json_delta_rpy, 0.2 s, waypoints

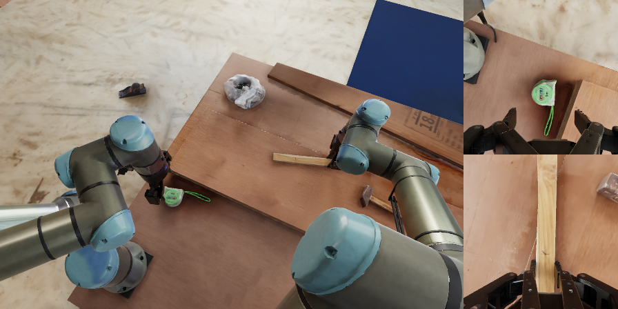R 622 -189 36, 0 0 -100, -94 -33 0, 29. L 263 270 130, 0 0 -100, 95 31 -1, 87. Camera 113 -30 881, 40 19 -90, 43 -90 0

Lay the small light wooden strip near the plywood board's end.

{"right": {"position": {"x": -0.1, "y": 1.6, "z": 7.7}, "rotation": {"roll": 0.0, "pitch": -0.1, "yaw": 0.0}, "grip": 0.00}, "left": {"position": {"x": 0.1, "y": 0.1, "z": 0.1}, "grip": 1.00}}
